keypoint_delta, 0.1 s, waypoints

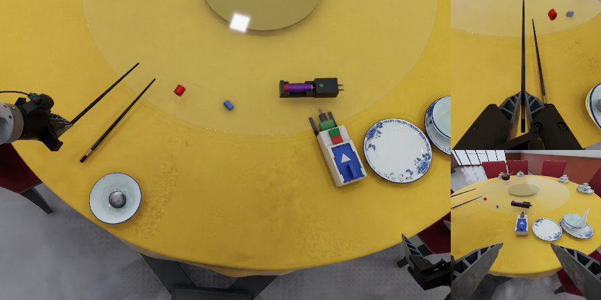R 360 736 89, -24 59 77, 96 1 28, 82. L -361 867 344, 36 87 33, 68 0 -73, 5. Camera 940, 0 95 31, 100 0 0

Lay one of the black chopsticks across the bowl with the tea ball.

L500499501497498505505498497
